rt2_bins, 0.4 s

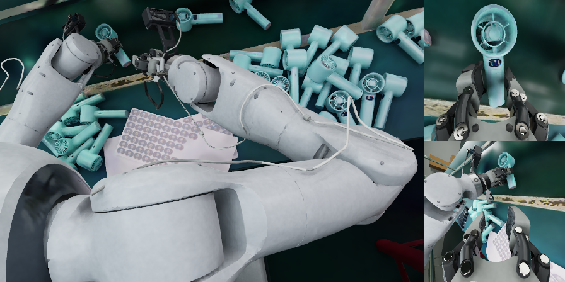R 407 -110 195, 61 67 -41, 23 -65 -72, 37. L 567 35 46, 59 -4 -81, 32 -91 28, 31. Camera 12 -343 800, 24 14 -96, -15 -97 -18

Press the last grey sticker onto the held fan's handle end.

0 127 127 128 129 129 128 176 127 128 126 128 129 128 235
